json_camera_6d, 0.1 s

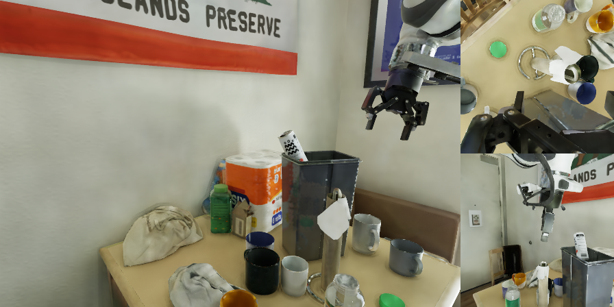R 393 -45 653, -29 96 4, -96 -29 0, 88. Camera 538, 0 -98 -20
{"arm": {"position": [0.393, -0.045, 0.653], "rotation": [-0.012, 0.042, -0.999, -0.957, -0.289, 0.000], "gripper": 0.088}}

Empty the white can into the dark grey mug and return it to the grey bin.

{"arm": {"position": [0.379, -0.056, 0.686], "rotation": [-0.176, -0.097, -0.980, -0.894, -0.400, 0.200], "gripper": 0.088}}
